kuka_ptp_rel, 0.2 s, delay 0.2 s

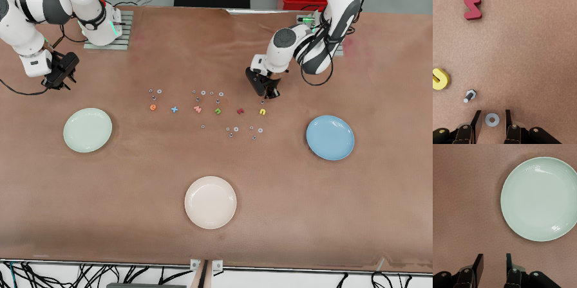R joints 6 -23 -7 -160 -5 139 -59, 361 -530 174, 0 1 -100, 88 -47 0, 32. L joints -20 14 -19 -152 18 164 5, 295 240 19, 0 -1 -100, -89 -46 0, 33. Camera 870 25 1033, -31 0 -95, -2 100 1

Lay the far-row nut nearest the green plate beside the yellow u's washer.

R: GRIP(31.9)
L: PTP_REL {A1 -1.29, A2 2.76, A3 0.41, A4 4.84, A5 1.73, A6 -2.40, A7 -2.01}
L: GRIP(32.4)
